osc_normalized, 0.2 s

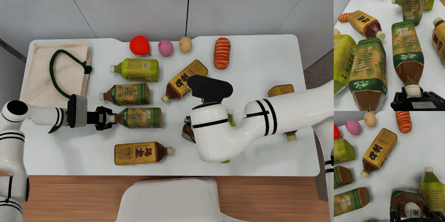R 282 -81 192, 18 -6 -98, -30 -95 0, 53. L 339 235 42, 13 -61 -78, -99 1 -17, 30. Camera 155 -6 848, 25 4 -97, -1 -100 -4

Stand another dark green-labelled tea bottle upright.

[-0.001, 0.005, 0.060, 0.000, 0.000, 0.000, -0.69, 0.005, -0.018, 0.064, 0.027, -0.001, -0.011, 1.00]
